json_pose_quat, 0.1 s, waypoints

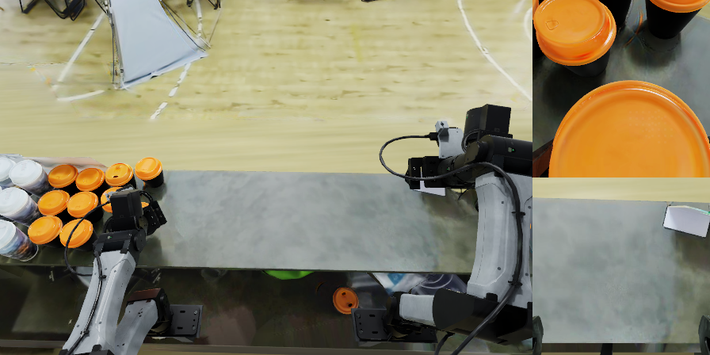R 270 -353 304, 46 0 -89, 1 -100 1, 98. L 243 390 132, 61 35 -72, 50 -86 0, 88. Camera -134 10 890, 56 3 -83, 2 -100 -2
{"right": {"position": [0.270, -0.353, 0.304], "rotation": [0.002, 0.972, 0.006, 0.237], "gripper": 0.098}, "left": {"position": [0.243, 0.390, 0.132], "rotation": [0.096, -0.894, -0.241, -0.365], "gripper": 0.088}}

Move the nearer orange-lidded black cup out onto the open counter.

{"left": {"position": [0.234, 0.349, 0.122], "rotation": [0.078, -0.910, -0.194, -0.357], "gripper": 0.087}}
